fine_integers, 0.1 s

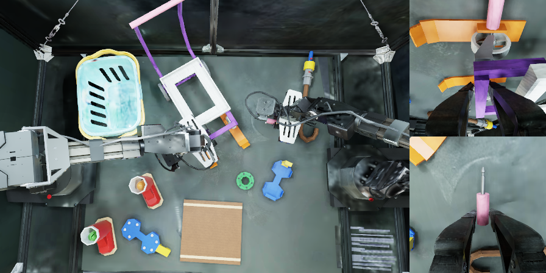R 174 -207 50, 6 24 -97, 98 -20 1, 14. L 114 4 77, 17 -29 -94, 85 53 -1, 14. Camera 3 7 866, 15 2 -99, 1 -100 -1
17369,-20732,5043,-23055,-18862,-2985,1421,11442,353,7656,13772,24753,-2517,1370

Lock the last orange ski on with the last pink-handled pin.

18796,-19320,5141,-21452,-20751,-2570,0,11446,365,7657,13781,24745,-2503,0
